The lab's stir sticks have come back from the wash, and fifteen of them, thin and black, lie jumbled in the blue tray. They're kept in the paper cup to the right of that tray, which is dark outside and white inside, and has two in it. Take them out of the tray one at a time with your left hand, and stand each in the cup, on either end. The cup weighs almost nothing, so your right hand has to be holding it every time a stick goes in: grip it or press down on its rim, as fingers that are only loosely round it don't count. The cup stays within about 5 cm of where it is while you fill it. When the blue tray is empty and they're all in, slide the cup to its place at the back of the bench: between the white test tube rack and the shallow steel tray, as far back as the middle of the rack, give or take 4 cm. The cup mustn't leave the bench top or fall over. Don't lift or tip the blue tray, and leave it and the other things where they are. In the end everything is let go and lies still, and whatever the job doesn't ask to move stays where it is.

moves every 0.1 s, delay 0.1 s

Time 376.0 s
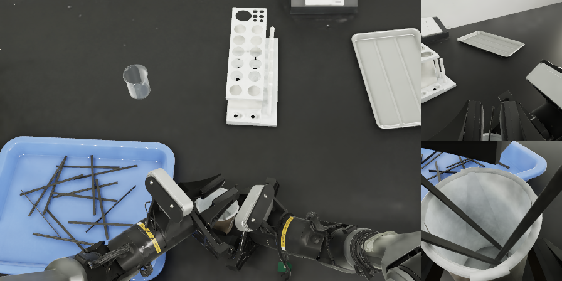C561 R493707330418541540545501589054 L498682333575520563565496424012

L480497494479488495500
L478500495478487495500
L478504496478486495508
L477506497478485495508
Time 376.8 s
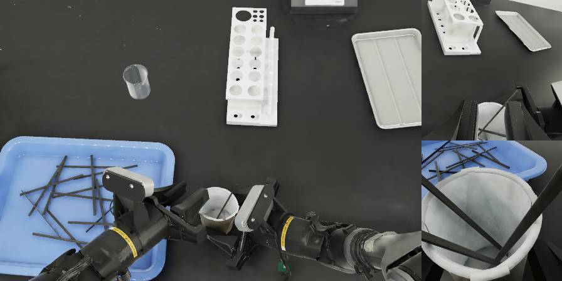C561 R493707330418541540545501589054 L484680329557543570581459459019

L481508502480484495500
L481508503481484495500
L480509503480483496500
L480510502480483497500
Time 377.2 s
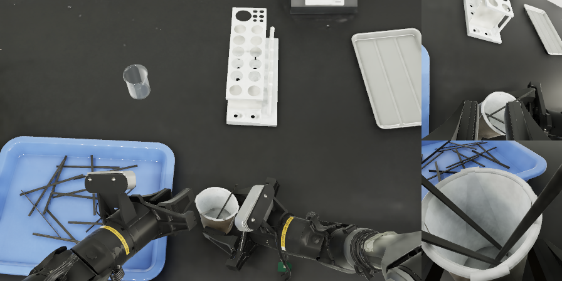C561 R493707330418541540545501589054 L478682329547554570584448483019

L481511502480483496500
L481512501482483496500
L481513501482482496500
L481513501482482497500
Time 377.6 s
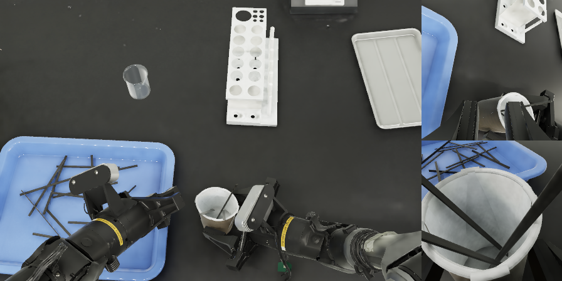C561 R493707330418541540545501589054 L473684329539564566580441510019

L481513501481482498500
L480514500481483499500
L481516500480482499500
L481519499479482500500
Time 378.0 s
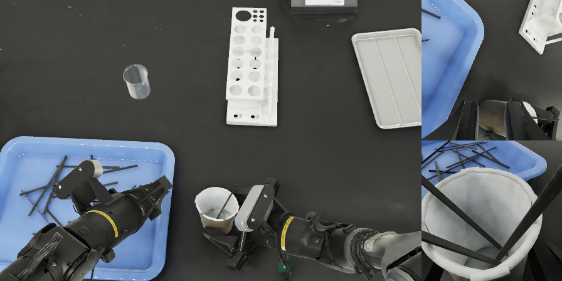C561 R493707330418541540545501589054 L469684329531572562574440531019

L481521498479482500500
L480522497478482501500
L481522497478481501500
L481522496478481502500
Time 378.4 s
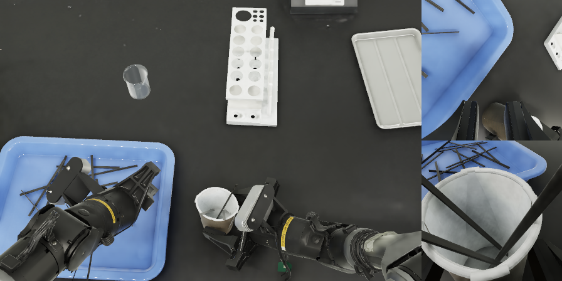C561 R493707330418541540545501589054 L464687329522582552562447558019

L481522495478481502500
L480522494477481502500
L480522493477481503500
L481523492477481503500
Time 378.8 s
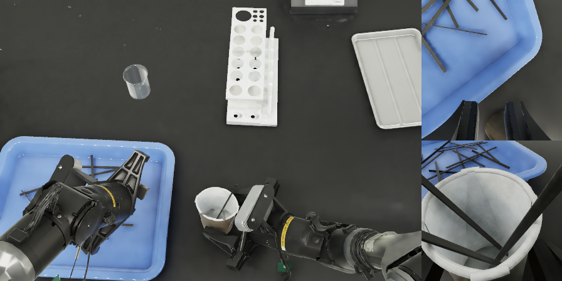C561 R493707330418541540545501589054 L461690330516589542549456575019

L482523490476481504500
L482524489475481504500
L483523488476482504500
L484521487477484505500
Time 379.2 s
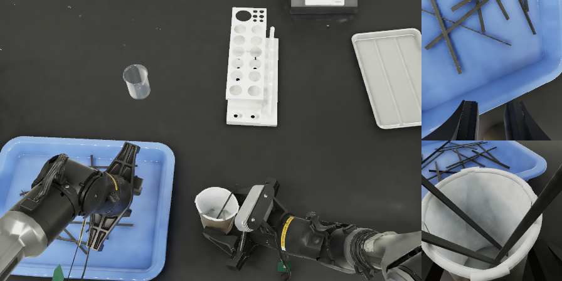C561 R493707330418541540545501589054 L458694331509596527530472591019

L485519486479487505500
L486518486480488505500
L487518485480488505500
L488518484479488506500
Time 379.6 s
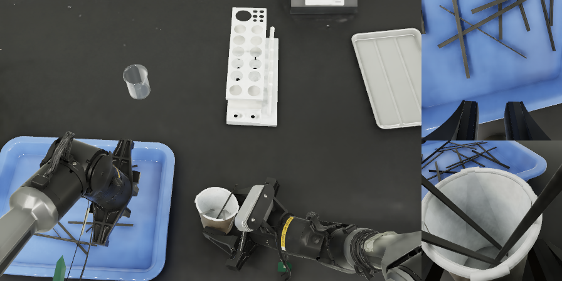C561 R493707330418541540545501589054 L457698332506599516518483597019

L488515483481491506500
L488512481484494505500
L488509482487497505500
L489507482489498505500
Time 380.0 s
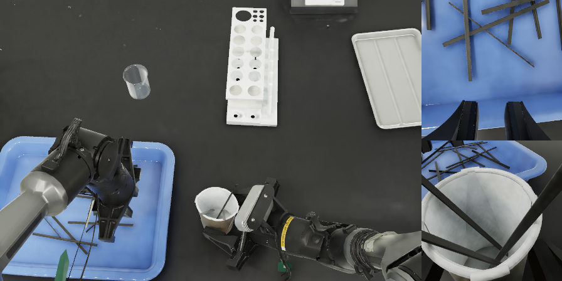C561 R493707330418541540545501589054 L457700332505599510512490599019

L489507482489499505500
L489507482489499505500
L490506484490499504500
L492504487493499504500
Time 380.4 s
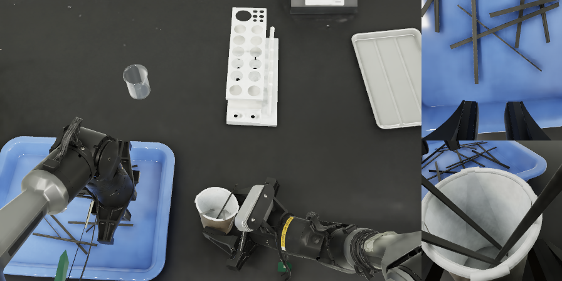C561 R493707330418541540545501589054 L456701330503600505511495599019

L494502491495500503500
L496501494497500502500
L498501496
L499500498
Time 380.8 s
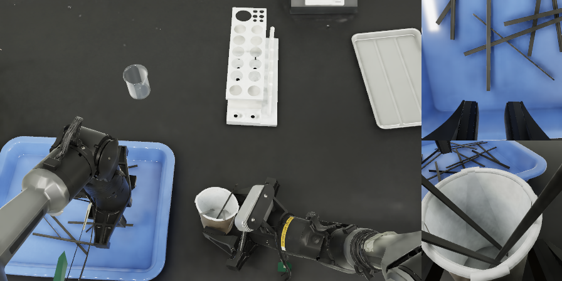C561 R493707330418541540545501589054 L454701328500600501510499599019

hold
hold
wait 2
L498515500
L495530500
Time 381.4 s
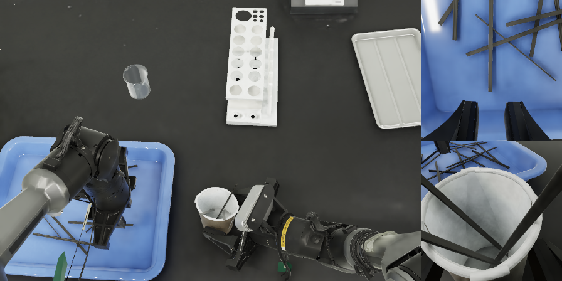C561 R493707330418541540545501589054 L454701328500600501510499599019

L495530500
L497528500
L499525501
L500521501
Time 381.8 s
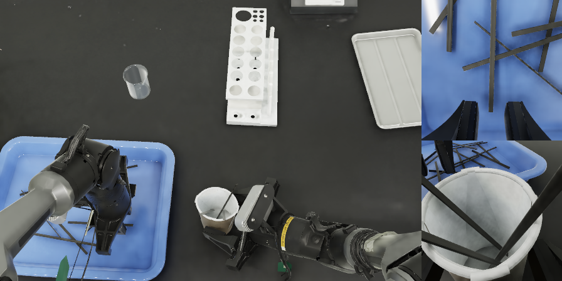C561 R493707330418541540545501589054 L453710328500600500509500600019

L500516500
L500509500500502499495
L500505499500502499495
L500503499500501500495
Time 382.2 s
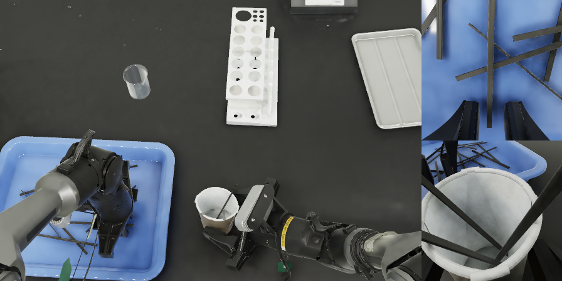C561 R493707330418541540545501589054 L453714328500600500510500600017

L500502499501501499495
L501502499501500499495
L501502499501501499495
L501501499500500499495
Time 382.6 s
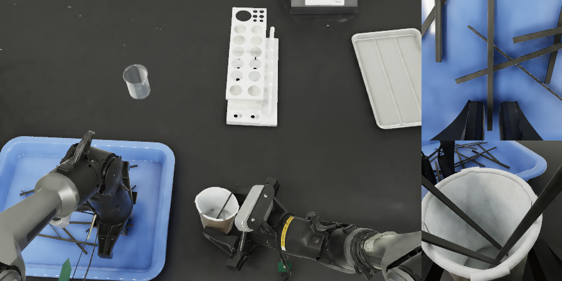C561 R493707330418541540545501589054 L452715328500600500510500599007

L501500499500500500495
hold
hold
hold
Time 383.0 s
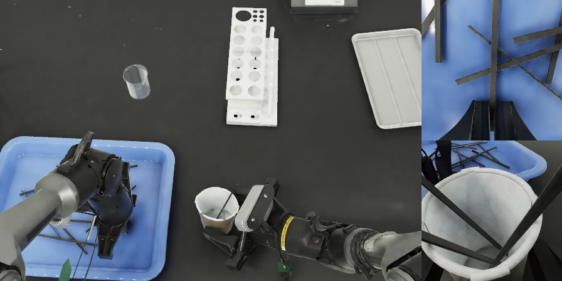C561 R493707330418541540545501589054 L453715328500600500511500599003

hold
L500494500500500500509
L500489500
L500481500
L500474501
L501468502
L501465502
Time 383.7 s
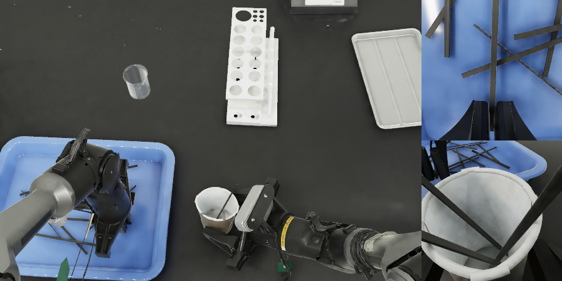C561 R493707330418541540545501589054 L453709327500600500511500599003

L500474501
L500485501
L500493501
L500495501
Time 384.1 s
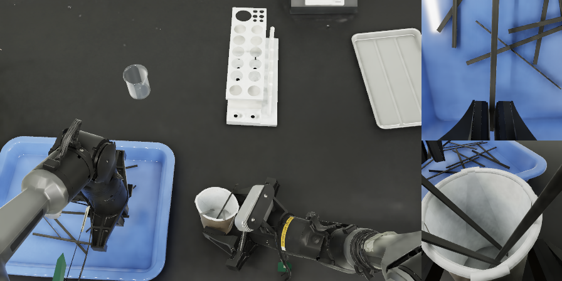C561 R493707330418541540545501589054 L453704327500600500511500599003

L500495502
L500495502
L500496501
L500497501
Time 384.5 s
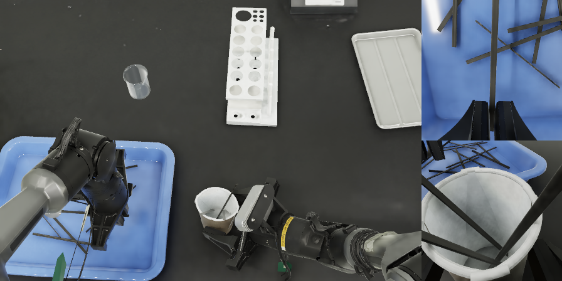C561 R493707330418541540545501589054 L453703328500600500511500599003

hold
hold
hold
hold
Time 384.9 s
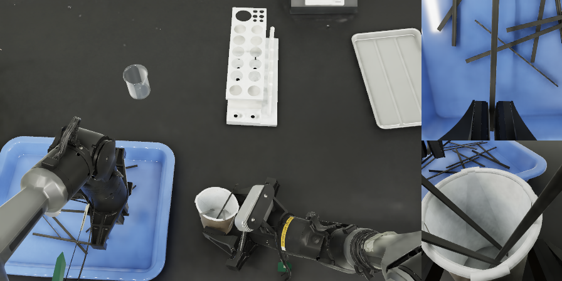C561 R493707330418541540545501589054 L453703328500600500511500599003

L512488500503500493500
L524475501505499485500
L534465501506499479500
L538462501506499477500
L539462500506500476500
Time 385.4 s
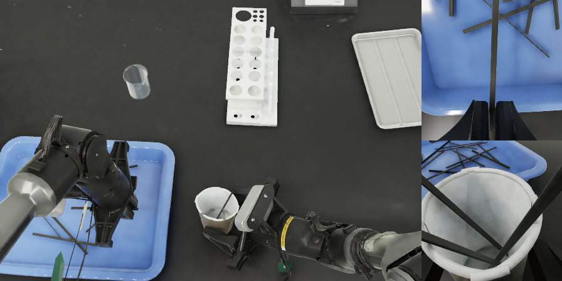C561 R493707330418541540545501589054 L459695328514599505509494599003

L539462500506500476500
L539461501506500475500
L540460502506500474500
L540459502505500473500
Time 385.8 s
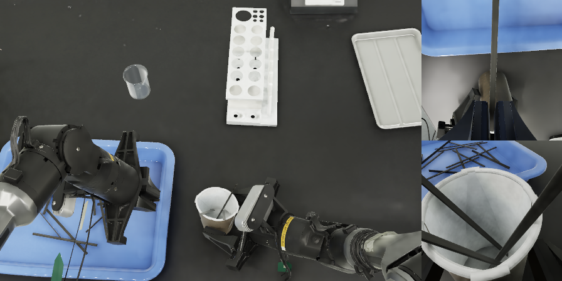C561 R493707330418541540545501589054 L472682326541591510507486599003

L540458502505500473500
L540458503504500473500
L541457503504500472500
L541457504503500472500
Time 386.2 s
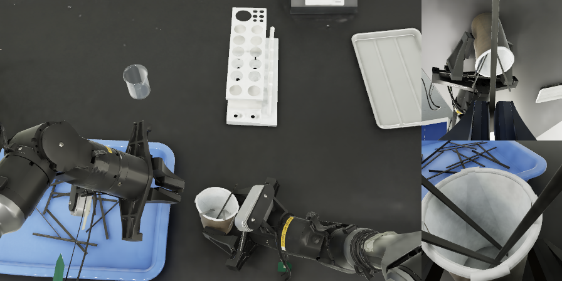C561 R493707330418541540545501589054 L481672325560579511505482598003

L540457504502500471500
L542460506500500471500
L543462507499500470500
L545474510495499471500
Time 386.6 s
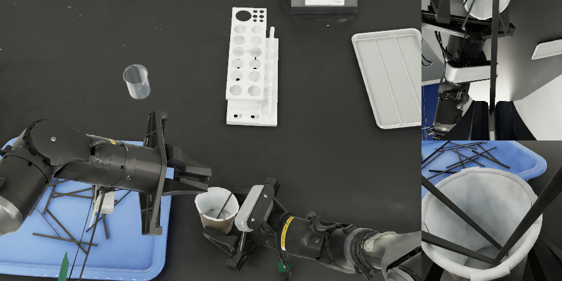C561 R493707330418541540545501589054 L494660325580559511501480598003

L546485513491499472500
L533503519486494476500
L518516523482490480500
L505527518486491486500
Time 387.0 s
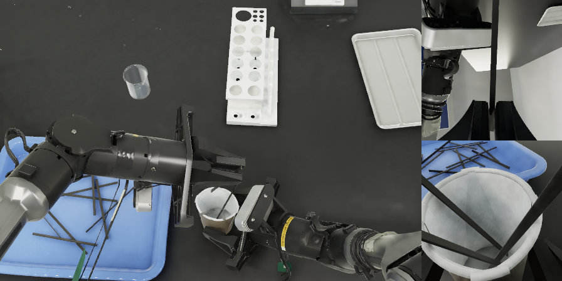C561 R493707330418541540545501589054 L503660328590543506498490599003

L498532511491493490500
L495530507495495492500
L495524505497496493500
L496518504497497493500
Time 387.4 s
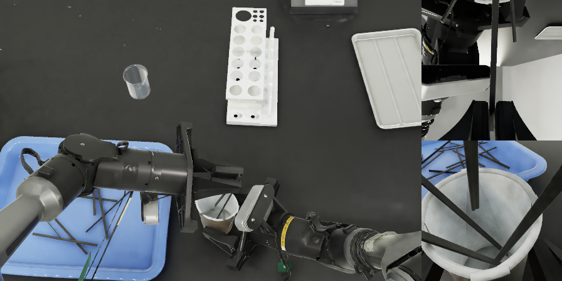C561 R493707330418541540545501589054 L502673330591540507493498600003

L497513503498497493500
L498509503497497493500
L500504502497497493500
L501501502497497493500
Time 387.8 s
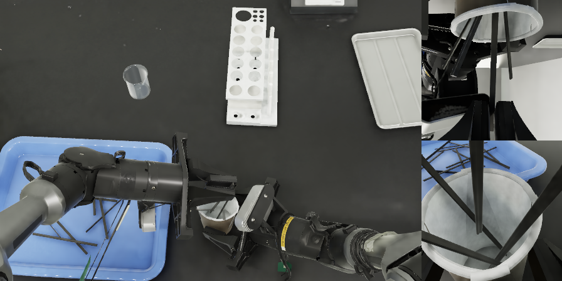C561 R493707330418541540545501589054 L500680330591540508492498600003

L501500502497498493500
L501501502497498493500
L500501501497498493500
L501501500497498493500
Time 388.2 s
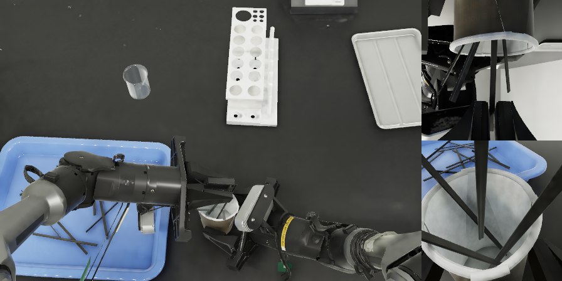C561 R493707330418541540545501589054 L499683330591540508492498600003

L501499500497498493500
L502496500497498492500
L503493501497498492500
L504492500497498492500
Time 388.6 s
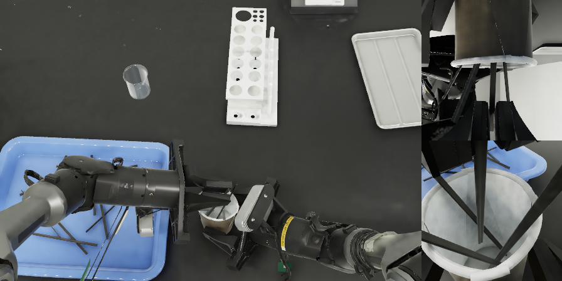C561 R493707330418541540545501589054 L499685330591540509491498600003

L504491500497499493500
L504491500497499493500
L504491500497499493500
L503492500497499494500
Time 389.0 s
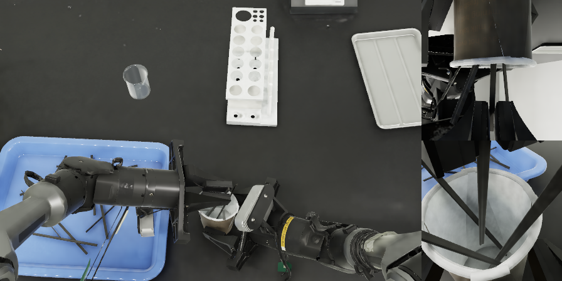C561 R493707330418541540545501589054 L499685331592538509491499600003

L502494499498499495500
L501497499
hold
hold
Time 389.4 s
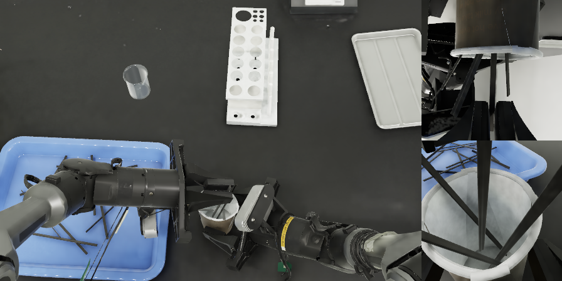C561 R493707330418541540545501589054 L500683330593535509489502599003

hold
hold
L500500500500500500514
L500500500500500500509
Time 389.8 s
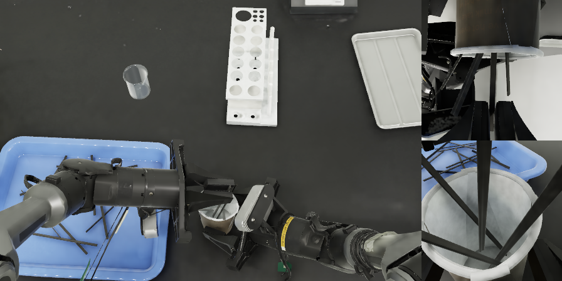C561 R493707330418541540545501589054 L500683330593534509490502599009

hold
hold
hold
hold
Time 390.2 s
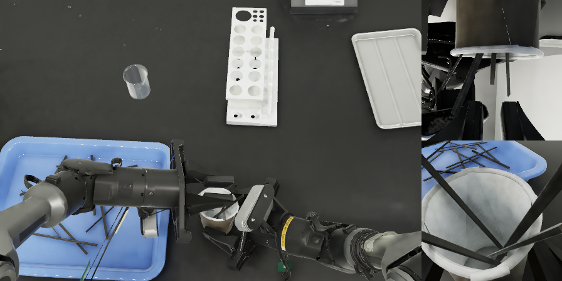C561 R493707330418541540545501589054 L500683330593534509490502599013

hold
L496497499505502503500
L491493499509504505500
L483490498514506509500
L478487497518508512500
L474488498520509514500
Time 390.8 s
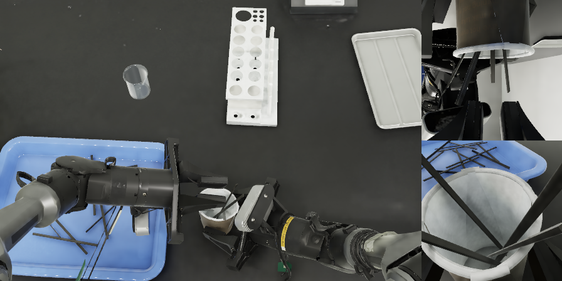C561 R493707330418541540545501589054 L496682330592538508494494600013

L472490499521509515500
L470494500520508517500
L470497500520508518500
L469499501519508519500
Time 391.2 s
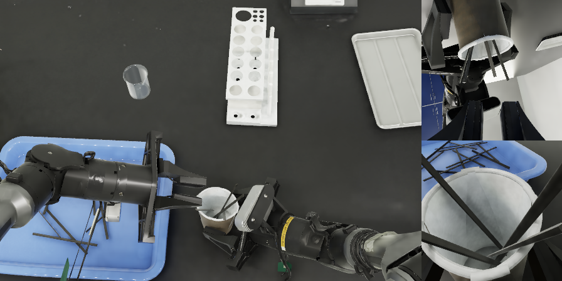C561 R493707330418541540545501589054 L486680328585552507509472596013

L468502503519508519500
L468504504518508520500
L468506505517509521500
L467507505516509522500
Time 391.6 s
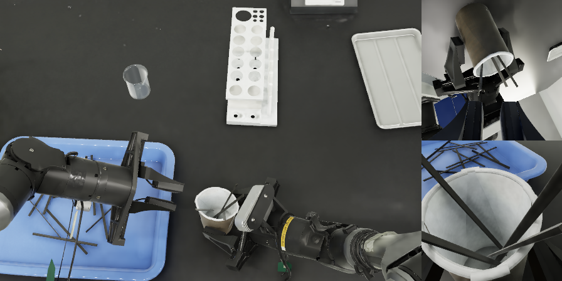C561 R493707330418541540545501589054 L478681326577563507524461589013

L467509507516509522500
L467511508515509522500
L467512509514510522500
L467513510514511523500
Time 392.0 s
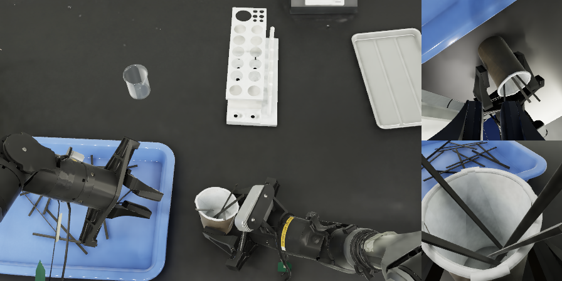C561 R493707330418541540545501589054 L467684324562579506546458578013

L467513510513511523500
L468514511513512523500
L468515512512513523500
L470515513511515523500
